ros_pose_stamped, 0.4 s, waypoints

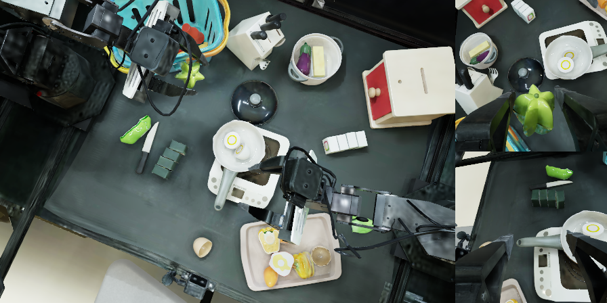R -80 -21 179, -16 86 -49, 98 8 -18, 60. L 62 137 220, 14 -74 -65, -97 4 -25, 45. Camera -108 14 706, 14 5 -99, 37 -93 1
right_pose: {position: {x: -0.0802, y: -0.0207, z: 0.1787}, orientation: {x: -0.619, y: -0.602, z: -0.281, w: 0.419}}
right_gripper: {position: 0.0595}
left_pose: {position: {x: 0.0622, y: 0.1371, z: 0.2200}, orientation: {x: 0.592, y: -0.690, z: 0.360, w: 0.208}}
left_gripper: {position: 0.0447}

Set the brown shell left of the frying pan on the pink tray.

right_pose: {position: {x: -0.1496, y: -0.0035, z: 0.1488}, orientation: {x: -0.686, y: -0.666, z: -0.129, w: 0.263}}
right_gripper: {position: 0.0610}
left_pose: {position: {x: 0.1103, y: 0.2202, z: 0.1992}, orientation: {x: 0.598, y: -0.774, z: 0.204, w: 0.051}}
left_gripper: {position: 0.0411}
